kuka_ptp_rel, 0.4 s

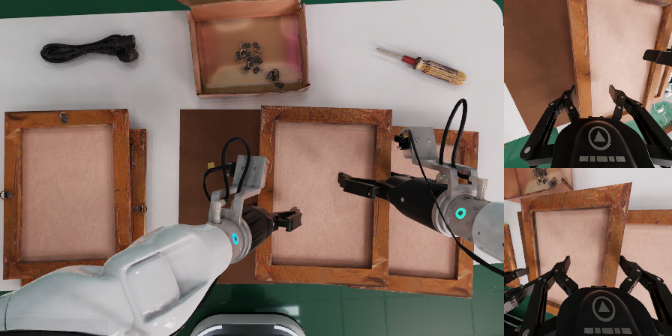R joints 90 -47 -61 71 -104 -69 112, 485 -232 94, 26 26 -93, 3 -97 -26, 103. L joints -99 79 84 -77 109 67 -152, 420 -59 95, 13 -34 -93, -9 -94 33, 77. Camera 447 -6 856, 7 -1 -100, 0 -100 1

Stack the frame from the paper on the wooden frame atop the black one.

R: PTP_REL {A1 -1.58, A2 7.25, A3 3.39, A4 -11.48, A5 8.33, A6 -0.74, A7 -18.82}
R: GRIP(100.5)
L: PTP_REL {A1 5.42, A2 1.51, A3 -2.40, A4 2.20, A5 -0.29, A6 -8.92, A7 5.39}
L: GRIP(46.1)
